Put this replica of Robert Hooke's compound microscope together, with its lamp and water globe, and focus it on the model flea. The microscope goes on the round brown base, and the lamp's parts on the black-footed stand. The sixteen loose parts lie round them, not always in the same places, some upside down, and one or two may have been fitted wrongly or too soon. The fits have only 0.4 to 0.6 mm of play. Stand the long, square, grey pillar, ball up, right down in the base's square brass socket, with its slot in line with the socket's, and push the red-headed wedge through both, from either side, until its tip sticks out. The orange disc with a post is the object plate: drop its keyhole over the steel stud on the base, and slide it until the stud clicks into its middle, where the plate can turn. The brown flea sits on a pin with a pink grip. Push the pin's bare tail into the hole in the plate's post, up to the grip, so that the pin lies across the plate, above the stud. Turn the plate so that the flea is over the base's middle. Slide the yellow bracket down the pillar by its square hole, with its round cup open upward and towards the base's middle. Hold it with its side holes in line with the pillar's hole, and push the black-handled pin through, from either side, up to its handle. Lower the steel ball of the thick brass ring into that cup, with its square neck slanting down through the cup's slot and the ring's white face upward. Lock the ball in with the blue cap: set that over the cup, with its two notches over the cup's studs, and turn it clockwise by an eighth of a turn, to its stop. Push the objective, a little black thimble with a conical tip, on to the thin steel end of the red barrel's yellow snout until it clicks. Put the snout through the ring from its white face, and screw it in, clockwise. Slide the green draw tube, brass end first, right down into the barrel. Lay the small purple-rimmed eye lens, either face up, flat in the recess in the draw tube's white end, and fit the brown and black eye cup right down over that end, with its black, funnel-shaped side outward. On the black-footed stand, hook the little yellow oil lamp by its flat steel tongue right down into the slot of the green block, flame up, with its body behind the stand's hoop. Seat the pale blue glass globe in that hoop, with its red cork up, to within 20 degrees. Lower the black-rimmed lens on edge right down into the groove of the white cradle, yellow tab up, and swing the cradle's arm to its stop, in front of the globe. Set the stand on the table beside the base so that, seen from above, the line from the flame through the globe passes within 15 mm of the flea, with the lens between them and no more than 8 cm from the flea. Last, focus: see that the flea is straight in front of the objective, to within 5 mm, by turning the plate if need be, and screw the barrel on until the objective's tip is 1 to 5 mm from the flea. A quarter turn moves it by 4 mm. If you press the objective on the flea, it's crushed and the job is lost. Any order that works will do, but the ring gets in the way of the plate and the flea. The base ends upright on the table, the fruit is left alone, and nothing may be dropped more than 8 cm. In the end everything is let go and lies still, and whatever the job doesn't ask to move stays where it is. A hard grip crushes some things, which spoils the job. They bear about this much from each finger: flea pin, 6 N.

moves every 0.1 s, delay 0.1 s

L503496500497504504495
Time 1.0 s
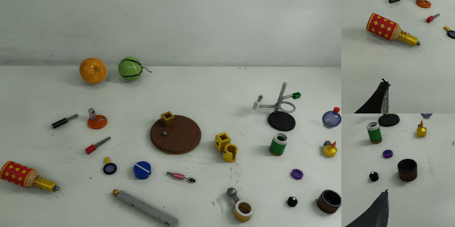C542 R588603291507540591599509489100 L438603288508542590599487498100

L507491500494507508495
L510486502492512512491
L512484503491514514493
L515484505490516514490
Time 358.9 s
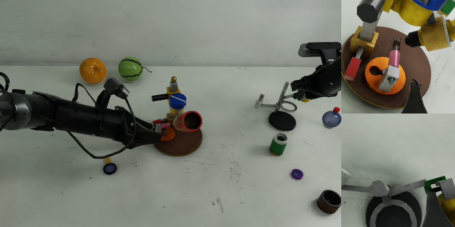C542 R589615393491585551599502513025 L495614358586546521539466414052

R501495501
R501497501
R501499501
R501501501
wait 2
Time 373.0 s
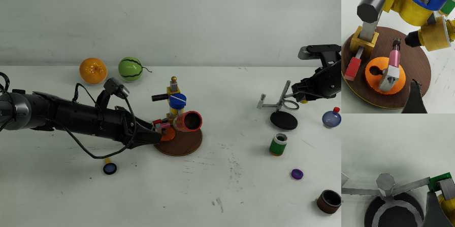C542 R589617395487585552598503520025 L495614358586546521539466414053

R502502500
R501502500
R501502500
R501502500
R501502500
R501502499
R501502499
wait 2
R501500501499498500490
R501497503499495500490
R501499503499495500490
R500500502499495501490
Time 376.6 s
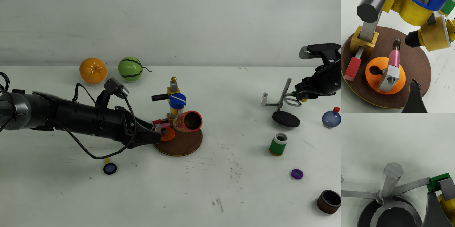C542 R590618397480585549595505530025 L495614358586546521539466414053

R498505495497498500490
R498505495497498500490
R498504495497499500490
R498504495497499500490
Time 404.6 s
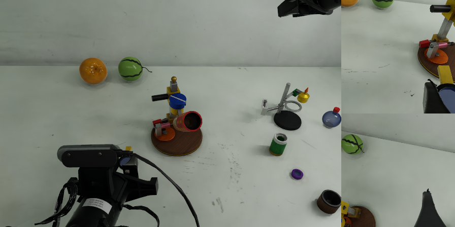C542 R561558391458563565590520539033 L483604332515532593598486489029

R465483471495496510500 L514463486513513496490
R466483469495496510500 L514462486513513496490
R466484466494496510500 L514462486513514495490
R467486465494495510500 L514463486513513495490
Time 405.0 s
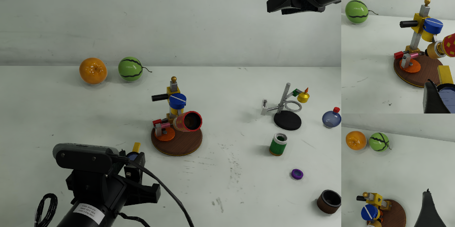C542 R552553382451562561587530540033 L487596328530524593595485473029

R468486464494495510500 L514463485513514495490
R469487462493495510500 L513462485514513495490
R470488462493496509500 L512462485513513495490
R471489461493496509500 L512462485513513495490
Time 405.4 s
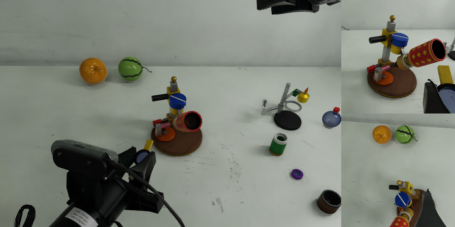C542 R543548371443561555582540541033 L493589323545515588589485457029

R472490460493496509500 L512461484513513495490
R474491460493496509500 L512464484512513495490
R475492459493495509500 L512465483512513495490
R476493457492495509500 L512466482511514495490
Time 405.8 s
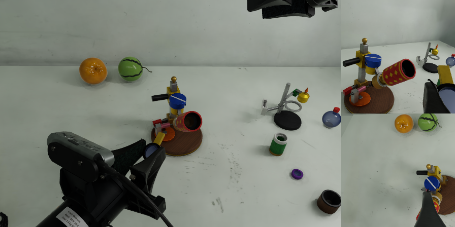C542 R536544359436559549577549540033 L497580318557505582581486444029

R477494458492495509500 L512467482511514495490
R477499457492495509500 L512466482511514495490
R478503456492494508500 L513466481511514495490
R479506458492494507500 L512465482511514495490
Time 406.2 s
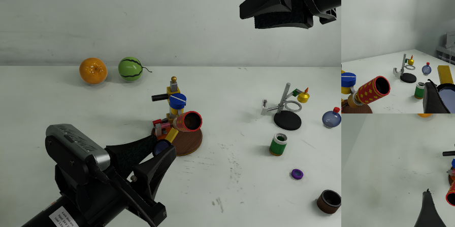C542 R530543345430558542571559539033 L501573313569497572572489431029

R481508459492494507500 L512466483511513494490
R482510459492495507500 L511466484511512494490
R483511459492495507500 L510467484510511494490
R484512459492495507500 L506470489509507494490
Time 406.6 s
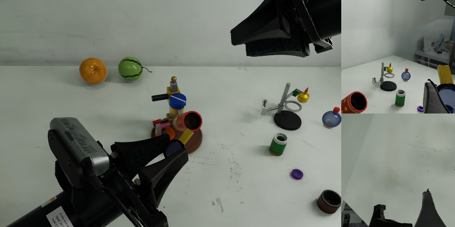C542 R525546331424557532565566537033 L505568309578493562561492421029

R486512462493495507500 L502475492508504494490
R488511466494496506500 L500479495506502495490
R490508474496497505500 L499479497506501495490
R492506479497497504500 L499480497506501495490
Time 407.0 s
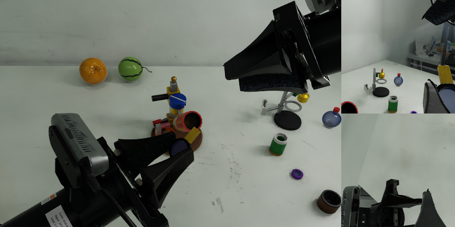C542 R521550318420555522559573534033 L506566307581490558558494419029

R494506483498498504500 L499482497505501495490
R494505485498498503500 L499485497504501496490
R494504487498499503500 L499489498503501497490
R495503489498499503500 L500494499
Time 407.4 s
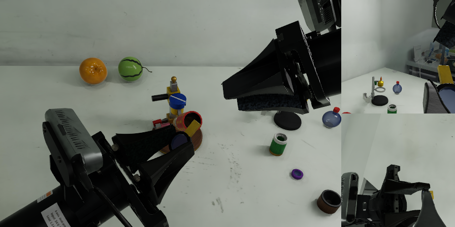C542 R521552313418554520557575533033 L506562307581486557557495418029

R495503490498499503500 L500498500
R495503491498499503500
R495504491
R496503492
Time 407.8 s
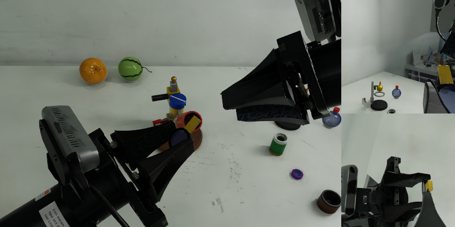C542 R520553310417553518556577531033 L506561307581484557557495418029

R496502495
R497500498
R497500499
R497500499
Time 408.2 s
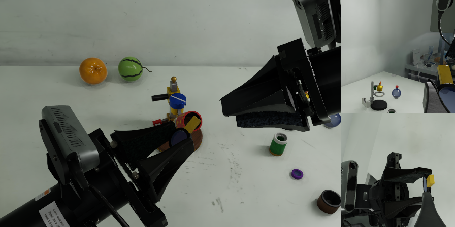C542 R520554309417553517556577531033 L506561307581484557557495418029

R497500499
R497500500
hold
hold
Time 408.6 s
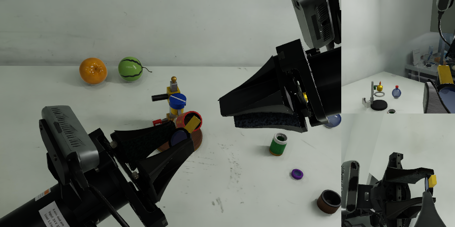C542 R519554309416552517555577532033 L506561307581484557557495418029

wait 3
R498501500
R495502500
R490505502
R485509503
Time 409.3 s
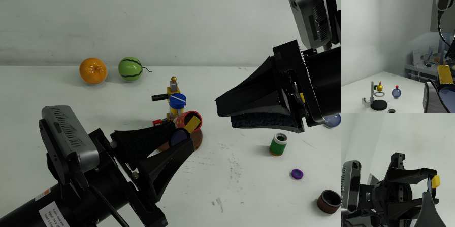C542 R518553308416551517554577533033 L506561307581484557557495418029

R483512505
R485513506
R487511506
R490509505
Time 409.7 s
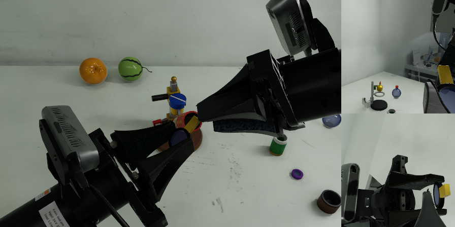C542 R513556309416552518554577533033 L506561307581484557557495418029

R491508504
R492508504
R492508503
R492508503
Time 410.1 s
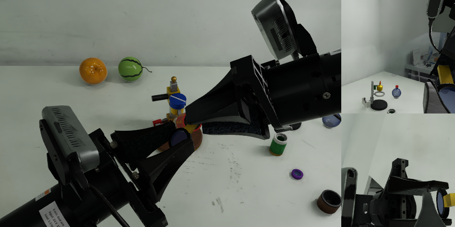C542 R510558310416551518554577533033 L506561307581484557557495418029

R494507503
R496506503
R498504502
R499504502
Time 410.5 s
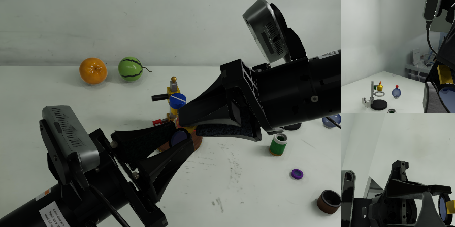C542 R508559310416551518554577533033 L506561307581484557557495418029

R499504502
R499503502
R499503501
hold
hold
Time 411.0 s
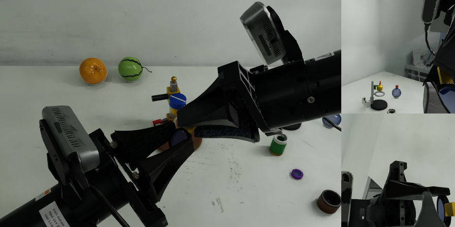C542 R508560310416552517555577532033 L506561307581484557557495418029

hold
R500500500500499500468
R500500500500499500467
R500500500500499500482
hold
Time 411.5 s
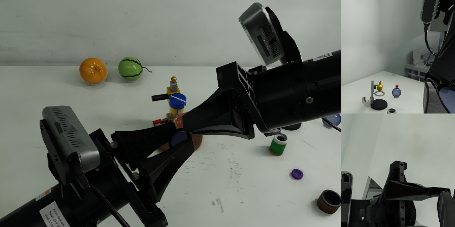C542 R508560310416552517555577532004 L506561307581484557557495418029

hold
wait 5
L501500500500500500515
L501500500500500500515
L500500500500500500512
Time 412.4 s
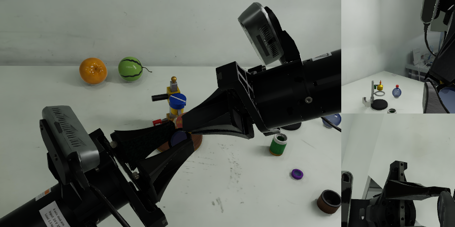C542 R508560310416552517554577533004 L506561307581484557557495418035

hold
R501499501 L493501496
L487503492
L488503491
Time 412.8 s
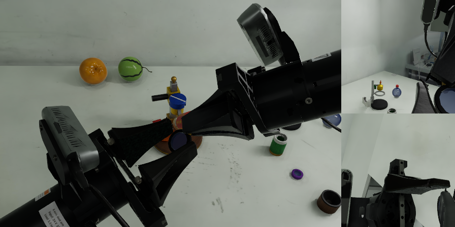C542 R508560310416552516554577533004 L505561307581484557557495418042

L488502490
L488502490
L488502490
L489502491
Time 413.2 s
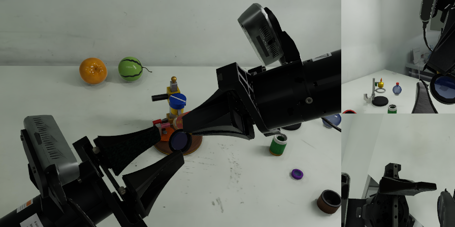C542 R508560310416552516554577533004 L501562304581484557557495418042

L490501492
L491501492
L491502492
L492502492
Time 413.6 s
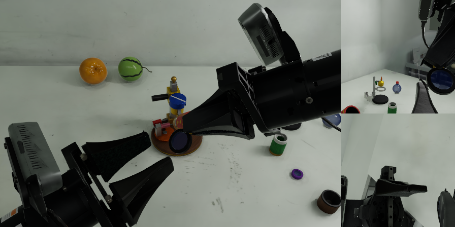C542 R508560310416552516554577532004 L499563302581484557557495418042

L494502494
L496501496
L497501497
L498500497
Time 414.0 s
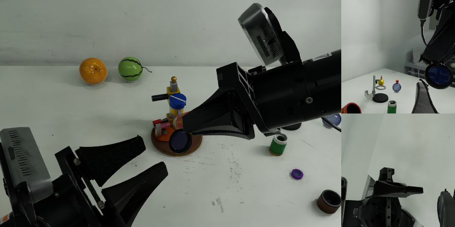C542 R508560310416552516554577532004 L498563301581484557557495418042

L498500497
L498500498
L499501499
hold
